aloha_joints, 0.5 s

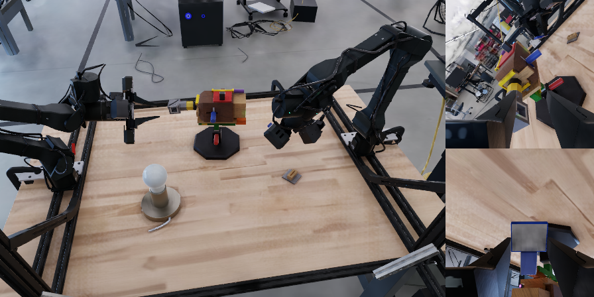R joints 14 83 57 -53 29 -124, 21 -175 124, 45 28 -85, -66 74 -11, 33. L joints 35 46 11 26 32 54, 88 178 189, 4 -99 -15, -66 8 -75, 28. Camera -659 95 726, 72 -11 -69, -15 -99 0
[0.616, 0.810, 0.190, 0.460, 0.562, 0.946, 0.35, 0.239, 1.456, 0.994, -0.918, 0.505, -2.157, 0.41]

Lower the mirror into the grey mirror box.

[0.514, 0.774, 0.232, 0.355, 0.429, 0.841, 0.34, 0.371, 1.495, 1.058, -0.963, 0.612, -2.089, 0.00]
